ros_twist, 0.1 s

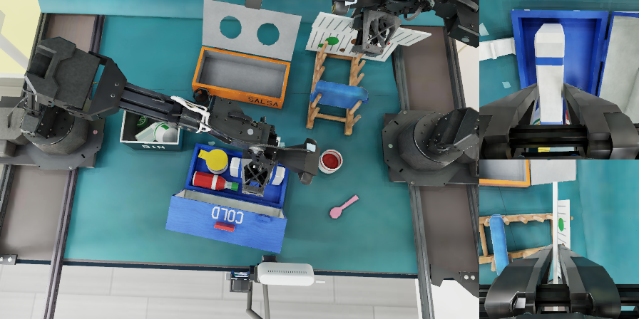R 185 -215 263, 41 25 -88, 91 -16 38, 4. L -90 -40 86, -2 -8 -100, -99 16 1, 26. Camera -277 6 836, 27 0 -96, 4 -100 1

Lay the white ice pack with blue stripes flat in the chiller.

right_twist: {linear: {x: 0.000, y: 0.000, z: 0.000}, angular: {x: 0.00, y: 0.00, z: 0.00}}
right_gripper: {position: 0.000}
left_twist: {linear: {x: 0.000, y: -0.011, z: 0.078}, angular: {x: -0.04, y: 0.01, z: 0.00}}
left_gripper: {position: 0.009}
